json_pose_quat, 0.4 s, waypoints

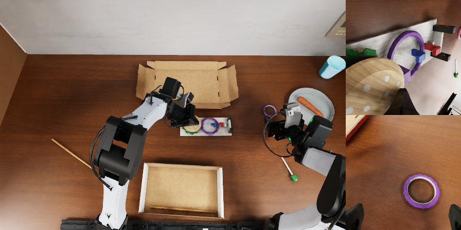R 407 -330 70, 82 21 -53, 27 -96 3, 82. L 388 -21 58, -5 -72 -69, -2 -69 72, 0. Camera 42 55 868, 42 2 -91, 2 -100 -1
{"right": {"position": [0.407, -0.330, 0.070], "rotation": [0.054, -0.865, -0.126, -0.482], "gripper": 0.082}, "left": {"position": [0.388, -0.021, 0.058], "rotation": [0.394, 0.919, -0.018, -0.017], "gripper": 0.000}}

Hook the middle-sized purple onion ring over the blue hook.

{"right": {"position": [0.399, -0.350, 0.057], "rotation": [0.035, -0.878, -0.053, -0.474]}, "left": {"position": [0.391, -0.011, 0.047], "rotation": [0.374, 0.927, -0.003, -0.013]}}
